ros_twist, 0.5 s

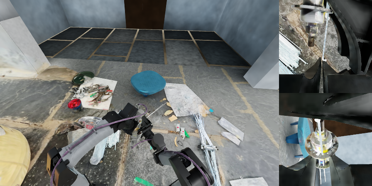R 366 -60 219, 79 61 13, -7 -12 99, 22. L 284 5 206, 37 -33 -87, -64 -77 2, 2. Camera -44 -53 876, 70 2 -71, 3 -100 0

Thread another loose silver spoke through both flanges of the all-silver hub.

right_twist: {linear: {x: 0.000, y: -0.001, z: -0.001}, angular: {x: -0.01, y: 0.00, z: 0.00}}
right_gripper: {position: 0.000}
left_twist: {linear: {x: 0.000, y: 0.000, z: 0.000}, angular: {x: 0.00, y: 0.00, z: 0.00}}
left_gripper: {position: 0.002}
